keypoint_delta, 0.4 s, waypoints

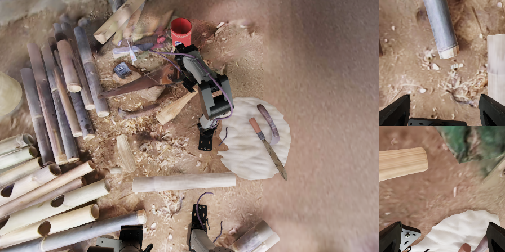R 53 811 441, 34 94 3, 73 -28 62, 76. L -198 679 -213, -25 97 0, 3 0 100, 61. Camera 940, 0 96 26, 100 0 0

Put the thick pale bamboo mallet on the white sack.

R432484453521489461389534549 L500500500500500504500500495
